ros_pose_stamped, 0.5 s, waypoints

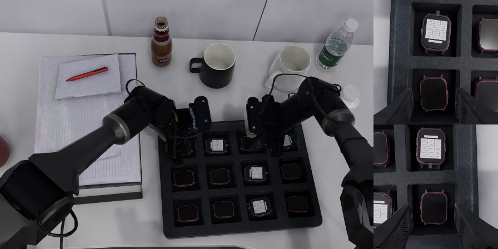R 350 -184 68, -3 38 -92, 100 6 0, 47. L 334 -18 66, 6 -33 -94, -99 -14 -1, 46. Camera -14 21 933, 41 -5 -91, 1 -100 6
right_pose: {position: {x: 0.3499, y: -0.1839, z: 0.0685}, orientation: {x: -0.674, y: -0.713, z: -0.132, w: 0.143}}
right_gripper: {position: 0.0471}
left_pose: {position: {x: 0.3337, y: -0.0183, z: 0.0660}, orientation: {x: 0.744, y: -0.646, z: 0.134, w: 0.106}}
left_gripper: {position: 0.0462}

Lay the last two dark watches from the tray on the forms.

right_pose: {position: {x: 0.3500, y: -0.1846, z: 0.0557}, orientation: {x: -0.671, y: -0.716, z: -0.136, w: 0.134}}
right_gripper: {position: 0.0410}
left_pose: {position: {x: 0.3354, y: -0.0180, z: 0.0534}, orientation: {x: 0.744, y: -0.646, z: 0.134, w: 0.106}}
left_gripper: {position: 0.0408}
